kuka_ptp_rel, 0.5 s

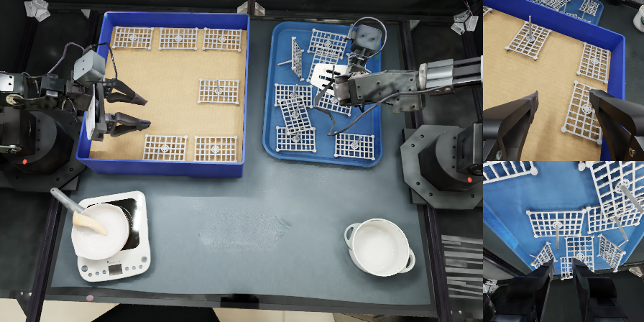R joints -11 -4 41 -42 61 120, 167 -211 96, 57 -10 -82, 23 97 5, 22. L joints 13 -54 75 -11 12 -2, 47 214 150, 12 -82 -56, -94 -27 20, 53. Camera -277 -1 813, 32 1 -95, 4 -100 0

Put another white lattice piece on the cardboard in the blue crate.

R: PTP_REL {A1 0.06, A2 0.09, A3 0.06, A4 -0.07, A5 0.00, A6 -0.04}
R: GRIP(24.0)
